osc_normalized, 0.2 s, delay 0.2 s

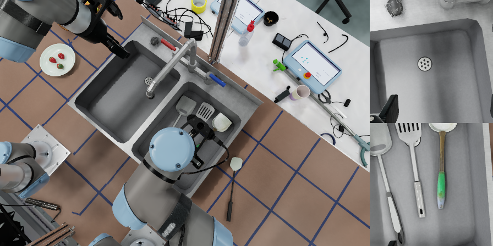R 507 -215 351, 7 -4 -100, -4 -100 4, 89. L 633 182 402, 28 -9 -96, -12 -99 5, 88. Camera 492 -229 976, 13 12 -98, 64 -77 -1

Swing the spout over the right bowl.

[0.000, 0.000, 0.000, 0.000, 0.000, 0.000, -1.00, 0.150, -0.230, 0.077, -0.006, -0.128, -0.120, -1.00]
